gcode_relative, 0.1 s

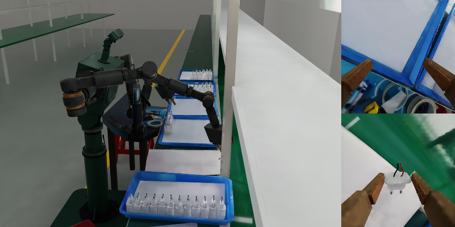R 693 -265 66, 34 7 -94, 66 -73 18, 38. L 356 431 81, 50 3 -86, 51 -82 27, 72. Camera 591 -1836 836, -10 93 -34, 99 11 0

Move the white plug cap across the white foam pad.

T1 G91 G1 X-16.4 Y4.7 Z-2.1 A0.0 B0.0 C0.0 S28.7
